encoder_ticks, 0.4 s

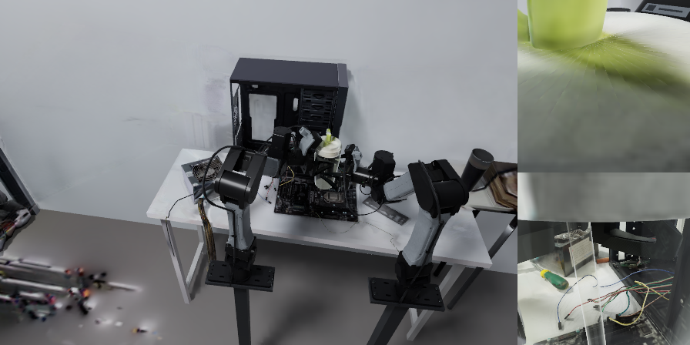R joints 17 95 36 52 -52 -4, 342 -7 196, 36 93 -7, 93 -36 -2, 97. L joints -16 88 47 27 53 11, 348 6 234, 33 -93 -15, -94 -33 2, 76. Camera -577 120 979, 74 9 -67, 12 -99 0
2241,3129,2460,2645,1458,2001,97,1861,3049,2580,2350,2655,2170,76

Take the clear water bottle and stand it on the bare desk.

2245,3142,2470,2655,1460,2011,98,1861,3049,2580,2350,2655,2170,65
